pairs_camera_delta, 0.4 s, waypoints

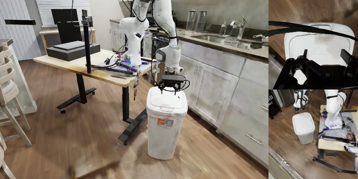R 247 34 1076, 0 87 49, -99 -8 15, 88. Camera 314, 0 -87 -49

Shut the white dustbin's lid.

done
